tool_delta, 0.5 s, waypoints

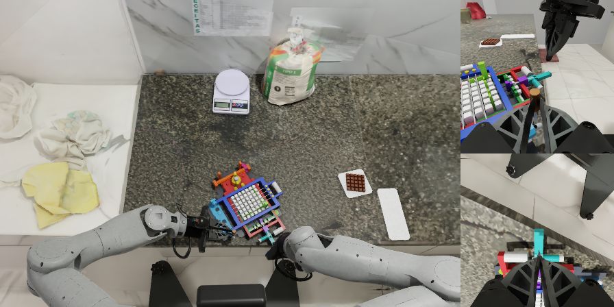R 178 1161 282, -16 94 29, -87 1 -50, 2. L 23 1146 316, 93 38 -2, -2 0 -100, 10. Camera 1236, 2 88 47, 100 -2 0

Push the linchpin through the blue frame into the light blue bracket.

R500499500501500500501 L494500500500500500490
